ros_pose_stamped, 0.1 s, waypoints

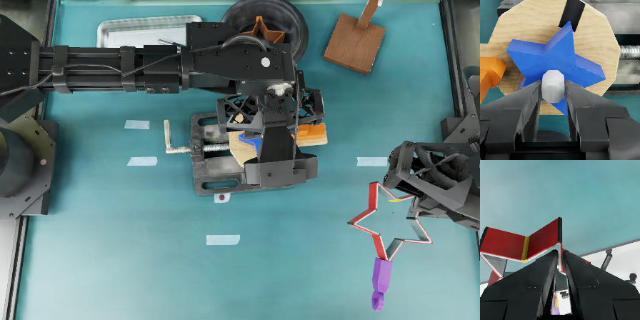R -98 -216 230, -16 8 -98, -37 -93 -1, 3. L 44 -30 113, 0 1 -100, -10 100 1, 18. Camera -139 0 674, 23 2 -97, 0 -100 -2
right_pose: {position: {x: -0.0978, y: -0.2161, z: 0.2301}, orientation: {x: -0.978, y: 0.189, z: 0.086, w: 0.022}}
right_gripper: {position: 0.0027}
left_pose: {position: {x: 0.0439, y: -0.0299, z: 0.1135}, orientation: {x: -0.048, y: 0.999, z: 0.006, w: 0.001}}
left_gripper: {position: 0.0180}

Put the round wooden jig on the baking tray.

right_pose: {position: {x: -0.0972, y: -0.2157, z: 0.2301}, orientation: {x: -0.977, y: 0.191, z: 0.088, w: 0.023}}
right_gripper: {position: 0.0000}
left_pose: {position: {x: 0.0432, y: -0.0299, z: 0.1220}, orientation: {x: -0.049, y: 0.999, z: 0.004, w: 0.001}}
left_gripper: {position: 0.0000}
